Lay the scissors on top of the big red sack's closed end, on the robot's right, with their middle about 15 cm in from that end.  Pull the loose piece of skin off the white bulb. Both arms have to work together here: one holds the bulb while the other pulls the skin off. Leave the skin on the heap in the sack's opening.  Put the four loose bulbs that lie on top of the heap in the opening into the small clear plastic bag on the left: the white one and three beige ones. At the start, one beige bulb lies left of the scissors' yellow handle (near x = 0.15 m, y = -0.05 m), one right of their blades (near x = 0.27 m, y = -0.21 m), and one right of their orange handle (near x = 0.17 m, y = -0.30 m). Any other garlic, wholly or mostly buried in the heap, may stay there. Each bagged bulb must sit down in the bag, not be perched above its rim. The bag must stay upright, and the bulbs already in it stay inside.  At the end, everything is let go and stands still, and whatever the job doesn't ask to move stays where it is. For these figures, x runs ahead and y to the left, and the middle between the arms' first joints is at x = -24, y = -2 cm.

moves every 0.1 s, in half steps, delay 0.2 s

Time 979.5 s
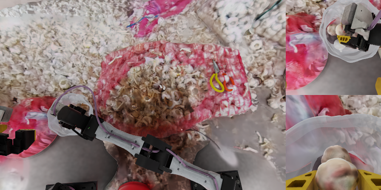C570 R408676289424554535541499591040 L399627263508587549599499485094

R496498501
R496498499
hold
hold
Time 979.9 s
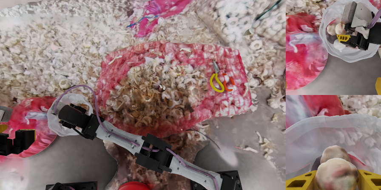C570 R408676289423554535541500591040 L399627263508587549599499485094

hold
hold
hold
R498500498500500500514
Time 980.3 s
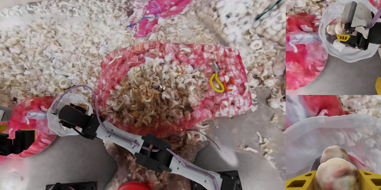C570 R408676289423553535541500591040 L399627263508587549599499485094

R498500498500500500509
R498498500500500500508
hold
R500490500
R500486500
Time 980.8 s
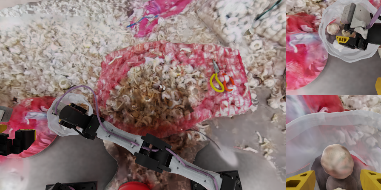C570 R407678289422553534541500591049 L399627263508587549599499485094

R502490500
R502492498
R502492500
R500460500504502503500
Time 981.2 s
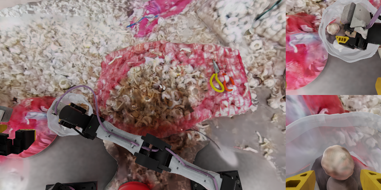C570 R407677289422553534541500591049 L399627263508587549599499485094

R498428502505502509500
R497392504508500515500
R499358510510500519500
R513338526510504519510
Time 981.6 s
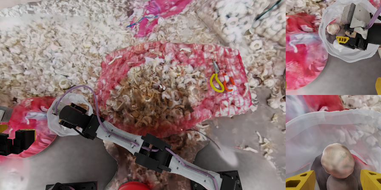C570 R407677289423553534541500591049 L399627263508587549599499485094

R527334538510508517510
R553372557505514509525
R569414570500516500520
R575450571495518493511
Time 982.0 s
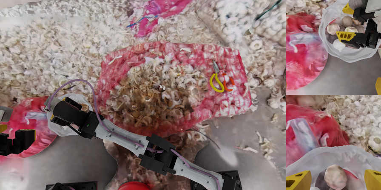C570 R408658291419546537542500591063 L399627263508587549599499485094

R578470567493518489518
R579474557494518487517
R576466550493516489509
R578452551495516491500
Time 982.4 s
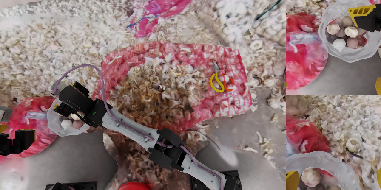C570 R418652303424549543549501587090 L399627263508587549599499485094

R584444553497518494500
R586446550497518494500
R585450546497516494500
R575456540497514494500
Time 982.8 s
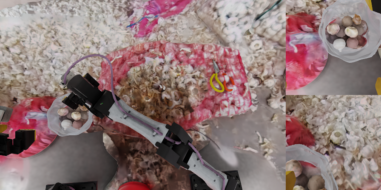C570 R429649311430555546556501583094 L399627263508587549599499485094

R567464531497512494500
R557470524497510496500
R548472516499510496500
R543470512499508496500
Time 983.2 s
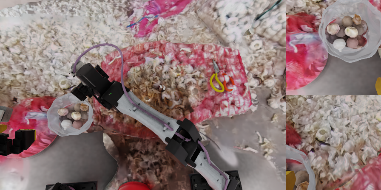C570 R439646319435558550562501579094 L399627263508587549599499485094

R537468511500508498500
R535466511500506498500
R533466512502506500500
R533466512502506500500
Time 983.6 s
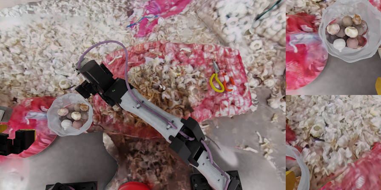C570 R443646320438560550563501578094 L399627263508587549599499485094

R533464512502506500500
R529464508502506500500
R524466505
R520468503
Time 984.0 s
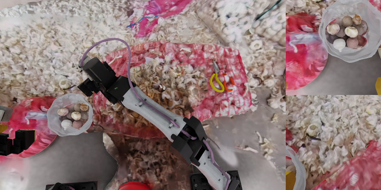C570 R445645322439561550565501576094 L399627263508587549599499485094

R518468502
R516468502
R516468502
R514470504
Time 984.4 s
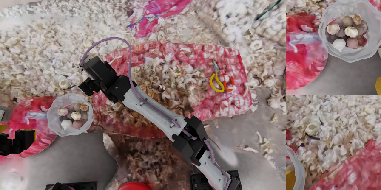C570 R446645322440562550565501576094 L399627263508587549599499485094

R510480503
R506496503
R502510500
R498512502
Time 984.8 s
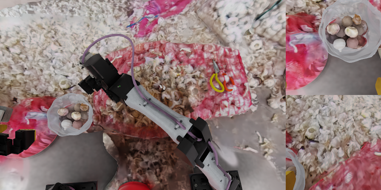C570 R448639322440560552566501575094 L399627263508587549599499485094

R496508501
R496504501
R496504501
R496504501
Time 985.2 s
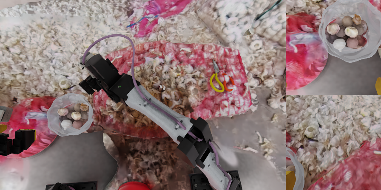C570 R449640322440561552566501575094 L399627263508587549599499485094

R496504501
R496504501
R496504501
R496504501
R496504501
R496506501
R498508500
R498512500
R498512500
R498512500
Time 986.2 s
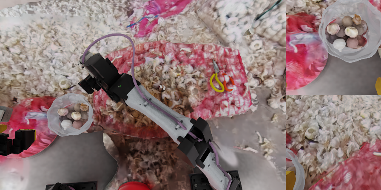C570 R448639322440560553566501575094 L399627263508587549599499485094

R500508500
hold
hold
hold
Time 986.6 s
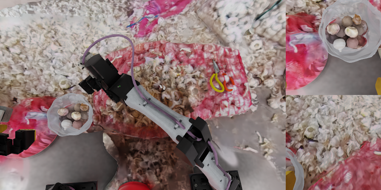C570 R448641322440560552566501575094 L399627263508587549599499485094

hold
hold
hold
hold
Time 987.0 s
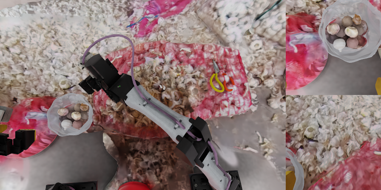C570 R448641322440560552566501575094 L399627263508587549599499485094

hold
hold
hold
hold
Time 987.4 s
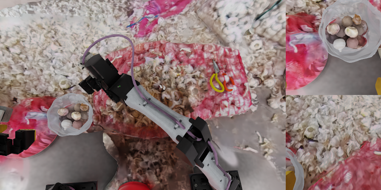C570 R448641322440560552566501575094 L399627263508587549599499485094

hold
hold
hold
hold
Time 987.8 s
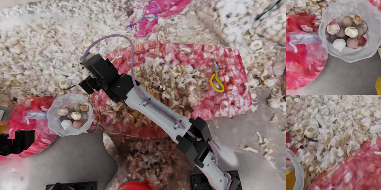C570 R448641322440560552566501575094 L399627263508587549599499485094

done
